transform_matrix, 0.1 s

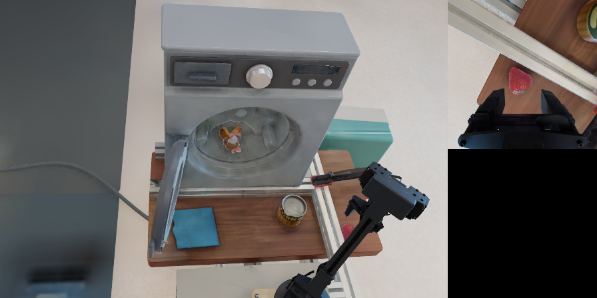R 228 -221 73, 4 6 -100, 85 52 7, 48. Camera -205 246 922, 61 -13 -78, -7 -99 11
matrix: -0.522 0.852 0.043 0.228 0.853 0.520 0.055 -0.221 0.025 0.065 -0.998 0.073; gripper: 0.048

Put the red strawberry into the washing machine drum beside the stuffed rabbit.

matrix: -0.484 0.875 0.022 0.228 0.874 0.482 0.061 -0.220 0.043 0.048 -0.998 0.066
